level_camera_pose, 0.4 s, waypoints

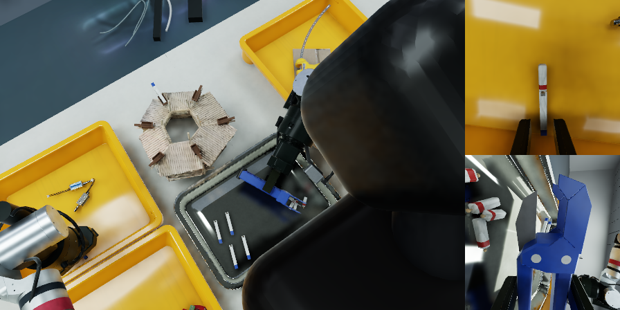R 84 837 219, -46 35 -82, -17 -94 -31, 45. L -351 873 73, 0 100 0, 69 0 72, 19. Camera 891, 0 94 34, 100 0 0
R521709305454535418483406469045 L412718268500600500569500572019

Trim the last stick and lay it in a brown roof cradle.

R521709305454535418483406469043 L413719269500600500570500572000
